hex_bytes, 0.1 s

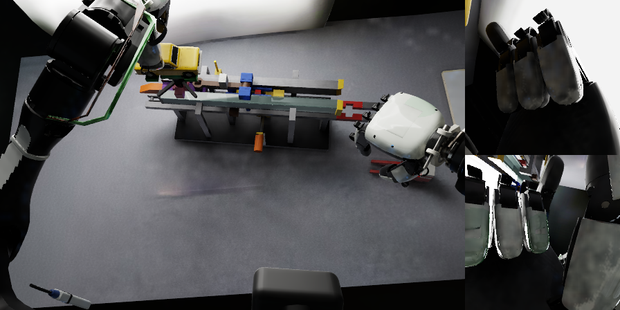R 174 684 189, -57 71 -41, 63 5 -78, 29, tips 48 101 69, 50 47 74, 23 76 8, 36 74 -7, 49 74 -22. L -181 549 358, 35 94 -5, 9 2 100, 49, tips 26 -117 65, 26 -43 69, 13 -81 2, 28 -79 -10, 44 -78 -23. Camera 852, -10 95 29, 99 11 0

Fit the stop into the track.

800800800800800800A008008008008008008008008008008008008008008008008088017FC8008008006FD800800800800800800800800800800800800800800800
